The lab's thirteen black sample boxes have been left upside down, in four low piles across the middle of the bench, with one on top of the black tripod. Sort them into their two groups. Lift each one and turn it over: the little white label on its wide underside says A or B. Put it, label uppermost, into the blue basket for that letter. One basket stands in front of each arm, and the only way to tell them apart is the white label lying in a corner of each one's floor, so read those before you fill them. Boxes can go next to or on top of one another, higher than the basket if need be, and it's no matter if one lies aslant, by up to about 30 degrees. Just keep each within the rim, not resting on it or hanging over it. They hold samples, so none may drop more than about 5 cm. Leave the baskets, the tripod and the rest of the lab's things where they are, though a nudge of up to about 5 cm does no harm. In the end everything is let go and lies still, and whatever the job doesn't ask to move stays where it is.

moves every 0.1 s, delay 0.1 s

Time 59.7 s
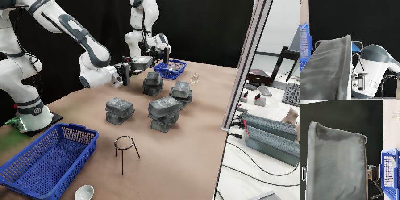C531 R477580494564501577499600499047e356491437 L492577511451497413502400502085e485493642

R503501501 L495511499503500498500
R503502501 L494511499503500498500
R502502501 L495509500502500498500
R501502500 L496506500
L499503501
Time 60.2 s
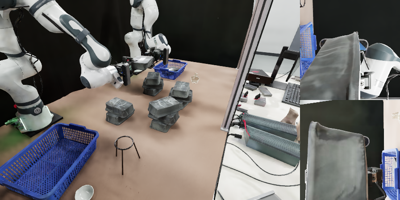C531 R478581494564501577499600500047e356491437 L491580510450500413500400500085e485493642

hold
L502500502
L501500501
hold
hold
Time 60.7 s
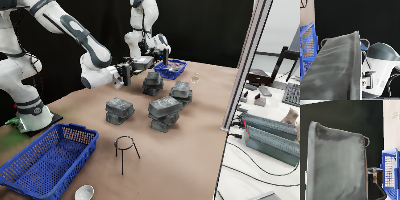C531 R478581494564501577499600500047e357491437 L491580510451500413500400500085e485494642

hold
L499500501500500500460
L500500501500500500460
L500500501500500500460
L500500501500500500460
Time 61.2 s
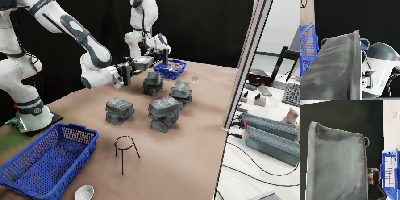C531 R479580494564500577499600500047e357491437 L492581511451501413499400499051e485494642

R498501501 L498497500499500500460
R498502501 L497495499499501501460
R498502501 L497495499499501501460
R498502500 L497495499499501501460
R498502501 L497495499
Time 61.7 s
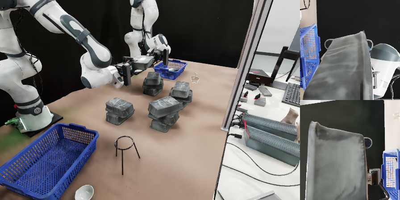C531 R479580494564500577499600500047e357491437 L492581511451501413499400499048e485494642

R498502501 L497495499
R498502501 L497495499
R498502501 L497495499
R498502501 L497495499
R498502501 L497495499
R498502501 L497495499
R498502501 L497495499
R498502501 L497495499
R498502501 L497495499
R498502501 L497495499
R498502501 L497495499
R498502501 L497495499
R498502501 L497495499
R498502501 L497495499
R498502501 L497495499
R498502501 L497495499
R498502501499499500540 L497495499
R498502501499499500540 L497495499
R498502501499499500540 L497495499
R498502500499499500533 L499498500
R498501500499500500520 L504502500
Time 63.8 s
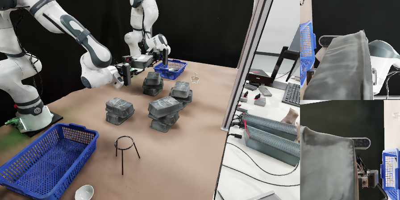C531 R478581494564501577499600499081e357491437 L489579510449497414501400502048e485494642

R499500500500500500507 L508506501503498499490
R499498501 L509508502503497499490
R499498501 L508508503503497499490
R499498500 L507507503503498499490
R499498500 L505505503
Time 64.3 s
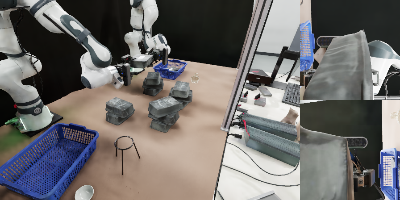C531 R478581494564502577499600499088e357491437 L491580510451499413501400501048e485494642

R499498499 L503503503
R499498499 L500501503
R499498499 L499500502
R496498495 L498500502
R492498490 L498500502
R483497479 L502500509
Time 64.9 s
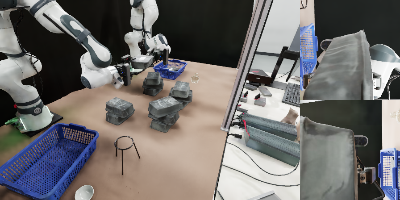C531 R477582493564502577499600499088e356491437 L491580510451500413501400500048e485493642

R475497470 L505500515
R476496470 L511500528501502499490
R479495473500499500500 L515500539501504498490
R483495480 L516500545502506498490
R486495484 L517499548502506498490
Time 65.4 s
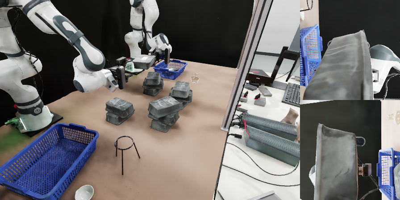C531 R471582484563502577500600498088e352490437 L498582520450503413498400497048e484492646

R487495485 L515499548502507498490
R487496485500498502500 L513499546502507499490
R487496483 L513500546502507499490
R488496482500498502500 L513500546502507499490
R489495483 L513501545502507498490
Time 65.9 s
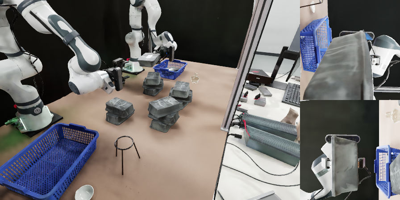C531 R467583480562503579499600497088e350489436 L505583535445508416496400494048e483491650

R489496483500497502500 L514500545502507498490
R489497483499496503500 L514500545502507498490
R490498483499496503500 L514500545502507499490
R491497482499497503500 L514500545502507499490
R491497483499497503500 L515501545502507498490
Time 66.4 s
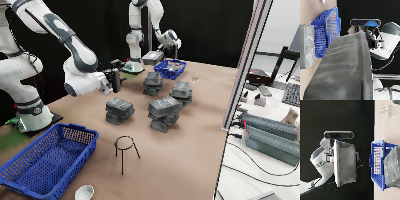C531 R464584475558506581498600494088e348489436 L512585552441512420493401490048e484490654

R491497483499497502500 L515500544502507498490
R492498483499496502500 L517500543502507498490
R492498482499496503500 L518499543502507498490
R493498482499496503500 L518500542502507498490
R495498482499495503500 L519500543502508498490
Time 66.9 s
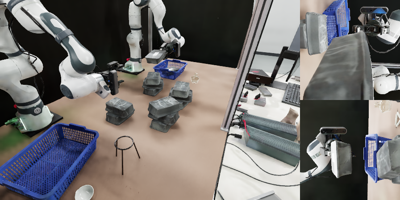C531 R460585469554509583496600491088e348489434 L519586569437517424489402487048e485490658

R497497482498495503500 L519501544502508498490
R498497482498495503500 L519502543502508499490
R499498482498495503500 L520504543501508499490
R499498482498495503500 L521505543501508499490
R499499482499495503500 L522507543501508499490
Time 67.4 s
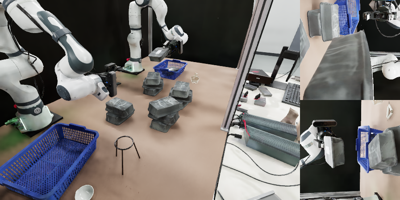C531 R456586463548515586494599486088e347489433 L526586587434524429484403482048e487490661

R499500481499495503500 L523508543500509499490
R499501481499495503500 L524509544500509499490
R500502481499495503500 L523510544499509499490
R501503480499495503500 L524511545499509499490
R501503480499495503500 L524511545499509499490
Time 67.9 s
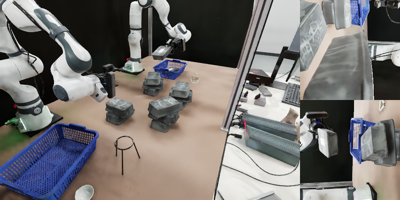C531 R453587458543519588493598482088e347489432 L533587601431529433480404479048e491492663

R502504480499495503500 L523511545499510499490
R502505480499495503500 L524510546499510499490
R502506480499495503500 L524510546499510499490
R502506480500495503500 L524510546500509499490
R502506479500494503500 L524511547500509499490
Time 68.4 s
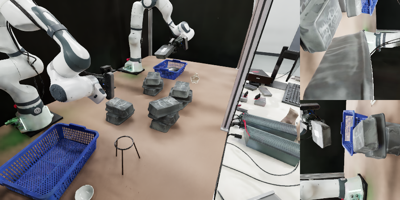C531 R451588453538524589493597477088e347489430 L541588617428534439475406478048e497494666

R502506479500494503500 L524511548499510499490
R503507479499494503500 L523511547499510500490
R502507479499495503500 L523511548499510500490
R502507479499495503500 L524512548499510500490
R501506479499495503500 L524512547499510500490
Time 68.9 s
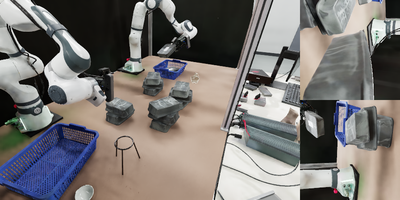C531 R448590447531528591493596472088e349490427 L549590635426538445470408476048e505498669

R501506478499494503500 L523516547499509500490
R501506477499494503500 L523520547499509500490
R502506478499495503500 L520521543499509500490
R501507477499494503500 L517531537499509500490
R499508476499494503500 L515539532499508501490
